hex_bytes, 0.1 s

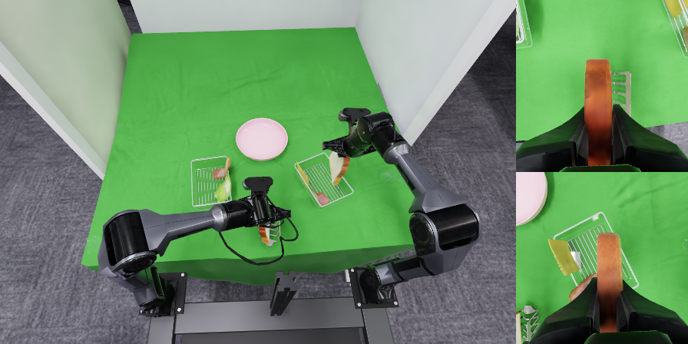R 252 712 495, -5 94 33, 100 5 -1, 15. L 5 792 329, 8 94 33, 100 -8 -1, 20. Camera 933, -1 86 52, 100 1 0

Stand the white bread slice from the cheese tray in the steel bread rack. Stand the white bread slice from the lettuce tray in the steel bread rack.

800800800800800800DCD7EC7E683F7EB8027ECCF8
